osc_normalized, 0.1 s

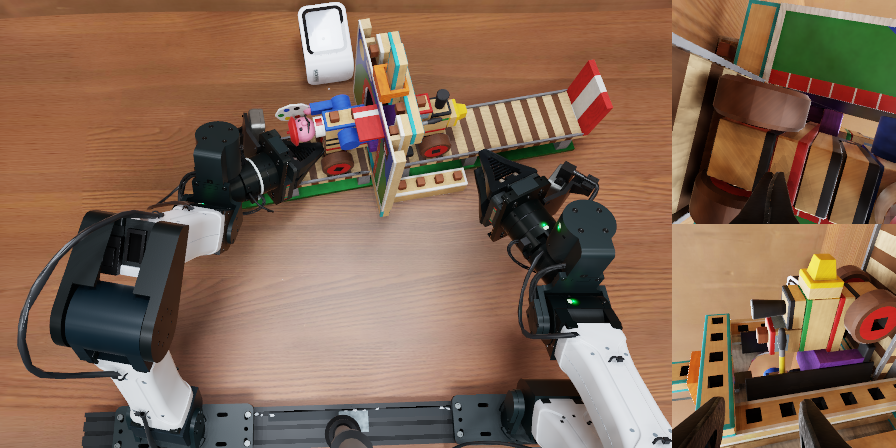R 331 -183 209, 89 41 -21, -21 -5 -98, 34. L 404 44 115, 49 -82 -31, 28 -18 94, 0. Camera 22 33 910, 31 -2 -95, -3 -100 1

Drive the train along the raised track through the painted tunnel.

[0.003, -0.002, -0.012, 0.008, 0.009, -0.003, 0.34, 0.001, -0.003, 0.000, 0.000, 0.000, 0.000, 1.00]
